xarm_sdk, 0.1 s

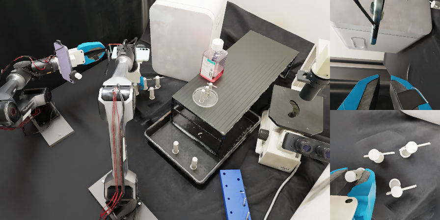R 368 105 43, 26 21 -94, 63 -78 0, 30. L 318 242 213, 98 -15 -17, -18 -12 -98, 13. Camera -108 -562 904, 44 44 -79, 71 -71 0
right.set_servo_cartesian([367.7, 105.4, 43.3, 179.9, -19.5, 39.0])
right.set_gripper_position(179)
left.set_servo_cartesian([318.0, 241.5, 213.4, -99.7, -8.4, -97.1])
left.set_gripper_position(80)

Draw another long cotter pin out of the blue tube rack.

right.set_servo_cartesian([360.4, 99.7, 66.0, 180.3, -19.3, 39.1])
right.set_gripper_position(187)
left.set_servo_cartesian([318.0, 241.6, 213.4, -99.7, -8.4, -97.1])
left.set_gripper_position(83)
